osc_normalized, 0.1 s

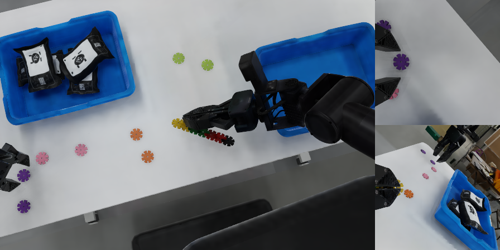R 357 -12 113, 19 86 -47, 68 -46 -57, 2. L 354 421 41, 0 0 -100, 78 -63 0, 43. Camera 149 49 1008, 21 -6 -97, -26 -97 0

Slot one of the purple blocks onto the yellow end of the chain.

[0.000, 0.000, 0.000, 0.000, 0.000, 0.000, 1.00, 0.000, 0.009, -0.015, 0.000, 0.000, 0.000, 0.15]
